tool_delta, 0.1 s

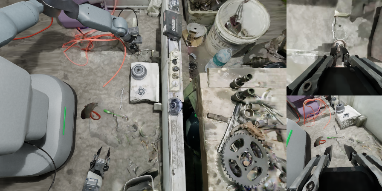R -210 963 -60, 11 64 76, 96 13 -25, 39. L -51 1149 634, 31 95 2, 5 0 -100, 12. Camera 1185, -1 97 24, 100 1 0

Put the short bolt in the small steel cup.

R500500500500500500501 L509501465499500501534
